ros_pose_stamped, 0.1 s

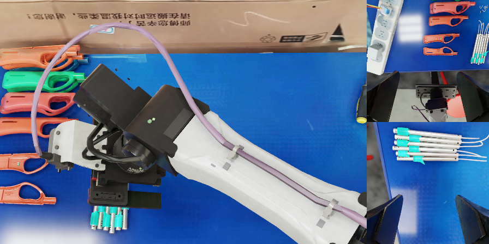R 235 69 116, -3 38 -93, 100 6 -1, 79. L 273 356 317, 46 1 -89, 1 -100 0, 87. Camera 52 -9 817, 36 2 -93, 5 -100 0
right_pose: {position: {x: 0.2349, y: 0.0694, z: 0.1158}, orientation: {x: -0.673, y: -0.714, z: -0.128, w: 0.144}}
right_gripper: {position: 0.0792}
left_pose: {position: {x: 0.2730, y: 0.3556, z: 0.3171}, orientation: {x: -0.971, y: -0.003, z: -0.238, w: 0.002}}
left_gripper: {position: 0.0869}

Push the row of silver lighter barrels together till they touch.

right_pose: {position: {x: 0.2375, y: 0.0780, z: 0.1149}, orientation: {x: -0.662, y: -0.717, z: -0.148, w: 0.160}}
right_gripper: {position: 0.0798}
left_pose: {position: {x: 0.2729, y: 0.3554, z: 0.3172}, orientation: {x: -0.971, y: -0.003, z: -0.238, w: 0.002}}
left_gripper: {position: 0.0870}
